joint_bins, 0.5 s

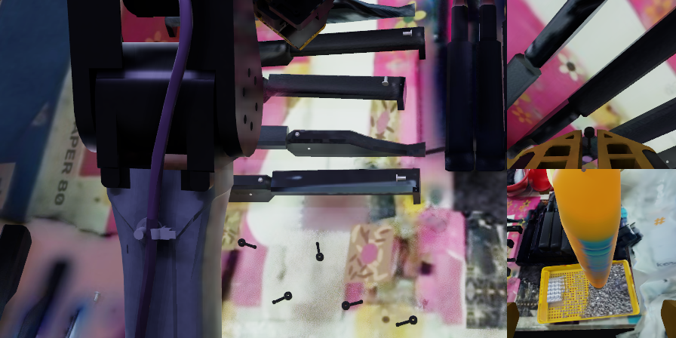R joints -41 40 64 -66 -33 -25, 191 -218 311, 83 0 -56, 0 -100 -1, 93. L joints -3 136 119 -66 -3 37, 491 158 60, 13 5 -99, -63 -77 -12, 5. Camera -109 2 714, 55 22 -81, 12 -98 -18

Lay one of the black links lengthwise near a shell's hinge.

128 128 128 128 128 128 255 135 152 166 124 130 194 6
